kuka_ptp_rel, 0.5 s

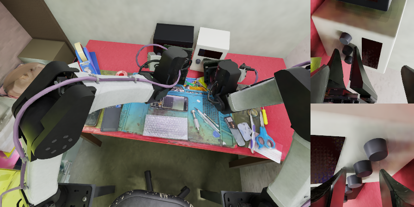R joints 15 122 51 55 22 78, 523 -203 70, 96 -13 -23, -26 -26 -93, 39. L joints -44 128 86 20 -24 -101, 482 -104 128, 89 -30 -34, 33 -7 94, 86. Camera 56 -1 554, 48 3 -88, 4 -100 -1

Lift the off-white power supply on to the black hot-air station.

R: PTP_REL {A1 -0.58, A2 0.31, A3 -0.10, A4 0.95, A5 -0.97, A6 -0.50}
R: GRIP(0.0)
L: PTP_REL {A1 0.06, A2 -0.06, A3 0.01, A4 -0.04, A5 0.10, A6 0.02}
L: GRIP(86.8)
